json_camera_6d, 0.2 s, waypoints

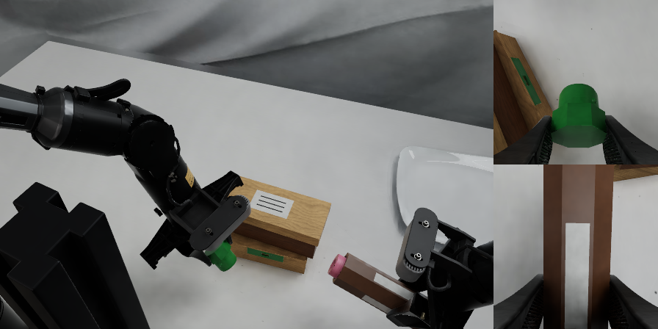R 199 173 532, -41 48 78, 46 -63 63, 42. L -46 119 601, 33 68 65, -69 64 -32, 36. Camera 616, 0 -70 -72
{"right": {"position": [0.199, 0.173, 0.532], "rotation": [-0.790, -0.612, -0.042, 0.456, -0.631, 0.628], "gripper": 0.042}, "left": {"position": [-0.046, 0.119, 0.601], "rotation": [0.641, 0.346, -0.685, -0.694, 0.643, -0.325], "gripper": 0.036}}

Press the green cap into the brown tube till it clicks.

{"right": {"position": [0.199, 0.173, 0.532], "rotation": [-0.794, -0.606, -0.041, 0.455, -0.639, 0.620], "gripper": 0.031}, "left": {"position": [0.009, 0.121, 0.577], "rotation": [0.665, 0.053, -0.745, -0.586, 0.656, -0.476], "gripper": 0.025}}
